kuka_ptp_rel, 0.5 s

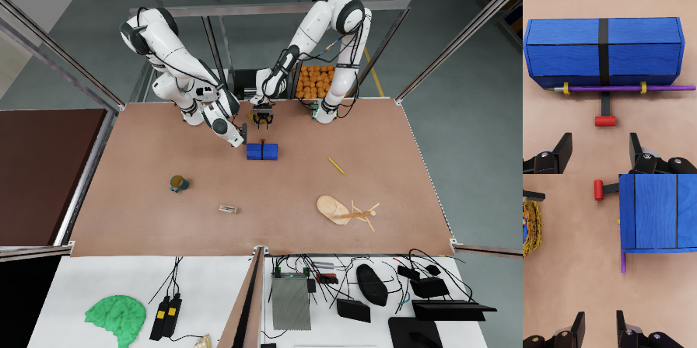R joints 53 9 -9 -126 23 116 -57, 280 -150 148, -42 4 -90, 90 -4 -43, 34. L joints -120 15 40 -136 40 146 -113, 173 28 108, 51 -3 -86, -5 -100 0, 58. Camera 859 38 1039, -33 -2 -94, 0 100 -2

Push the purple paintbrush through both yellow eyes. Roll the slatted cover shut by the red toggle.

END
